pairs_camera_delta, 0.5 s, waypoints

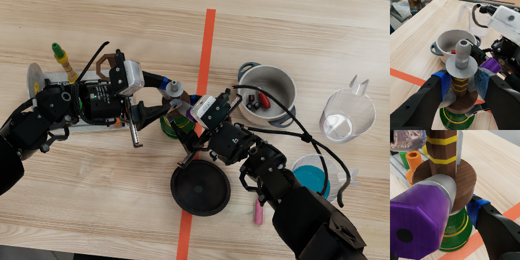R -33 -40 870, -74 -49 45, 63 -74 24, 40. L -32 -60 802, 93 -13 34, 24 92 -31, 26. Camera 897, 0 -31 -95

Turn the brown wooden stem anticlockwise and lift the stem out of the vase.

R: position x=+0 y=+0 z=+0 grip=-14 | L: position x=-3 y=-3 z=+0 rotation rx=+0.6 ry=-2.7 rz=-7.2 grip=-22
